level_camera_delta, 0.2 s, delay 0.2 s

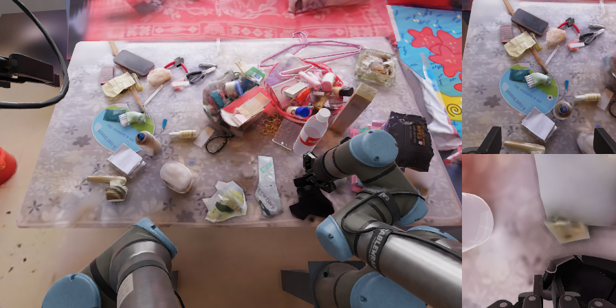R 251 722 249, -9 99 14, 51 17 -84, 12. L -355 345 297, 3 88 47, 100 -3 0, 87. Camera 766, 1 91 41, 100 -1 0

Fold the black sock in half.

R500473489501505500488 L500500500500500500501
